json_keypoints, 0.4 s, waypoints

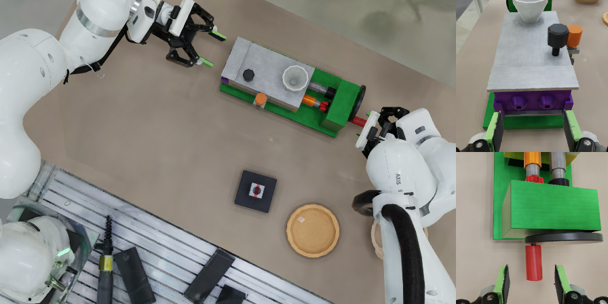R 592 -185 97, 23 51 -83, 95 5 30, 48. L 599 201 96, 3 -90 -43, -100 -4 1, 64. Camera 275 16 1325, 10 5 -99, 44 -90 0
{"right": {"points": [564.1, -246.2, 195.8, 559.7, -186.4, 86.4, 624.3, -183.1, 106.6]}, "left": {"points": [594.7, 310.0, 147.2, 557.0, 199.7, 96.7, 640.6, 203.3, 95.7]}}

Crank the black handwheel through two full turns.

{"right": {"points": [571.2, -235.1, 178.5, 567.2, -175.3, 69.2, 631.5, -172.1, 89.5]}, "left": {"points": [594.9, 310.1, 147.3, 556.8, 199.8, 96.9, 641.0, 203.4, 95.8]}}
